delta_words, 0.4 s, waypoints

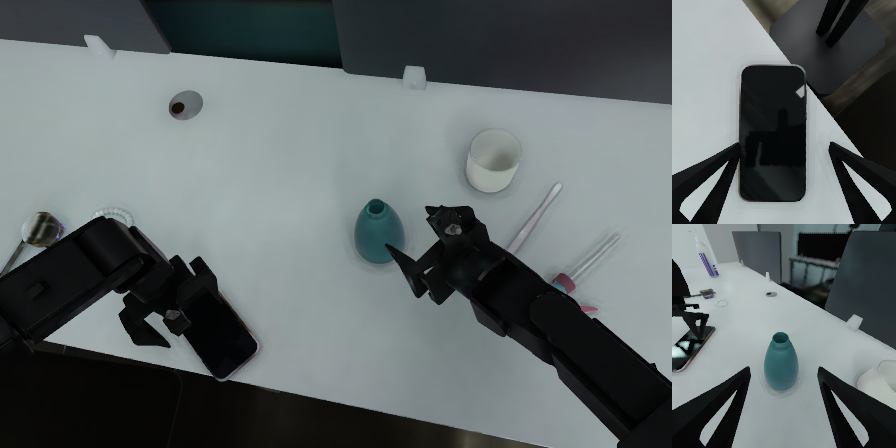R 23 681 271, -62 38 68, 74 -1 68, 74. L -322 798 188, 27 90 -33, -75 -1 -66, 99. Camera 830, -11 92 39, 99 12 0

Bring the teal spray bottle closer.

R down 2 tipaway 0 open 1 L left 1 away 1 tipright 1
